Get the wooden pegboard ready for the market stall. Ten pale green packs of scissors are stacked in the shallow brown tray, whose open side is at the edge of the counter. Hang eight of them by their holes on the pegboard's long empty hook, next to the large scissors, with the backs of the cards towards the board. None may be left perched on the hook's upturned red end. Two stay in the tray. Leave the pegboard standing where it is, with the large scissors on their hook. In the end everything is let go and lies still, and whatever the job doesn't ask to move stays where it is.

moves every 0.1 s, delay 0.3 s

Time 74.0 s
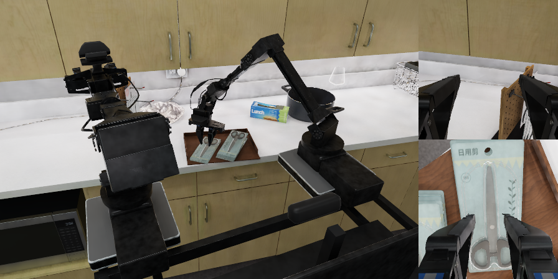C531 R497676525491599493407494537031 L418570459457496590590501543065

R503504499
R503503499
R502502500
R502501500
R502501500
hold
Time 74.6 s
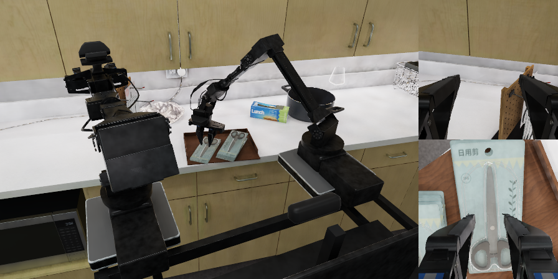C531 R497677525491599493407494537031 L418570459457496590590501543065

hold
R499506500500499499500
R497510500
R494511502
R492508502
R492506502501498501500
R493505501
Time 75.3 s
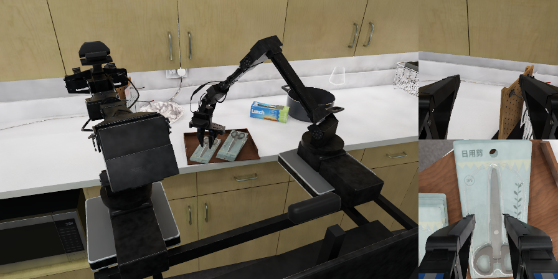C531 R497680524492599492407496536031 L418570459457496590590501543065

R494503502
R495503501
R495504500
R495504500
